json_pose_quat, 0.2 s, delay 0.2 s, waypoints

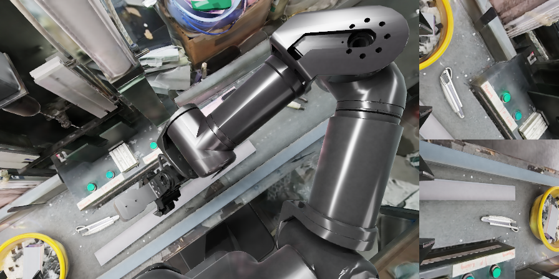R 247 21 161, -1 62 -79, 100 2 0, 69. L 265 355 212, 45 -29 -84, -55 -83 0, 83. Camera 199 -150 759, 16 -11 -98, -55 -83 0
{"right": {"position": [0.247, 0.021, 0.161], "rotation": [0.234, -0.663, -0.674, -0.229], "gripper": 0.069}, "left": {"position": [0.265, 0.355, 0.212], "rotation": [0.079, 0.919, -0.278, 0.268], "gripper": 0.083}}

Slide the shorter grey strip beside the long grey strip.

{"right": {"position": [0.245, 0.012, 0.140], "rotation": [0.235, -0.661, -0.674, -0.232], "gripper": 0.070}, "left": {"rotation": [0.079, 0.919, -0.278, 0.267]}}
